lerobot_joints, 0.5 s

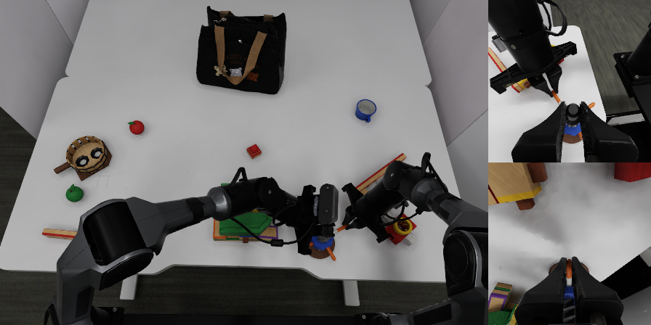R joints -4 97 -45 17 51 49, 235 -260 50, -13 24 -96, -88 -47 0, 7. L joints -59 117 -83 -57 32 84, 198 -188 127, -10 -74 -67, -99 14 0, 17. Camera -3 -9 848, 44 1 -90, 3 -100 0
{"right_j1.pos": -4.3, "right_j2.pos": 97.5, "right_j3.pos": -45.0, "right_j4.pos": 16.7, "right_j5.pos": 50.6, "right_j6.pos": 48.6, "right_grip.pos": 7, "left_j1.pos": -58.6, "left_j2.pos": 117.3, "left_j3.pos": -83.1, "left_j4.pos": -56.9, "left_j5.pos": 31.5, "left_j6.pos": 83.9, "left_grip.pos": 16}

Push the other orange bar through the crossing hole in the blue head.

{"right_j1.pos": -1.5, "right_j2.pos": 96.0, "right_j3.pos": -42.9, "right_j4.pos": 18.3, "right_j5.pos": 49.3, "right_j6.pos": 50.8, "right_grip.pos": 0, "left_j1.pos": -58.6, "left_j2.pos": 118.9, "left_j3.pos": -81.6, "left_j4.pos": -55.8, "left_j5.pos": 31.5, "left_j6.pos": 84.2, "left_grip.pos": 0}
